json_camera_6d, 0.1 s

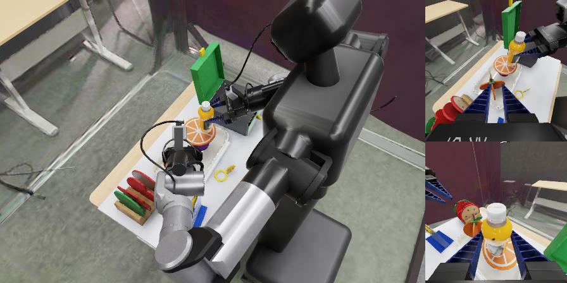R -23 -102 1216, -96 26 12, -15 -82 55, 57. L -97 18 1092, -4 -37 93, 100 -3 3, 27. Camera 1182, 0 -55 -84
{"right": {"position": [-0.023, -0.102, 1.216], "rotation": [-0.237, -0.506, -0.829, -0.152, -0.824, 0.546], "gripper": 0.057}, "left": {"position": [-0.097, 0.018, 1.092], "rotation": [-0.020, -0.930, -0.366, 0.999, -0.035, 0.033], "gripper": 0.027}}

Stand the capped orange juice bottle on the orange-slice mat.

{"right": {"position": [-0.043, -0.108, 1.219], "rotation": [-0.245, -0.505, -0.827, -0.152, -0.823, 0.548], "gripper": 0.017}, "left": {"position": [-0.097, 0.018, 1.092], "rotation": [-0.020, -0.930, -0.366, 0.999, -0.034, 0.033], "gripper": 0.028}}
